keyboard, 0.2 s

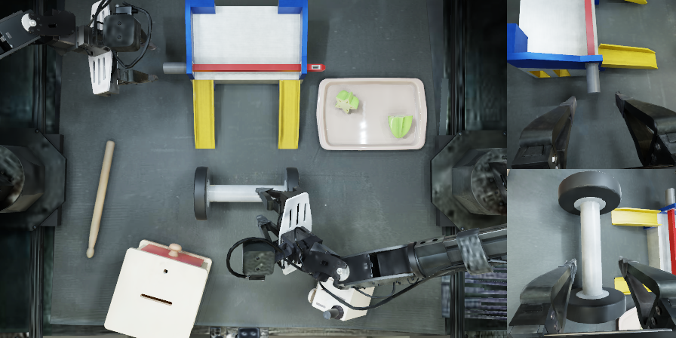R 23 750 -45, -58 71 40, 0 -49 87, 49. L -179 752 218, 64 76 0, 2 -2 -100, 49. Camera 854, 1 100 3, 100 -1 0

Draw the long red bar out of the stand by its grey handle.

R> a1 L> d10 f12 w1 x4
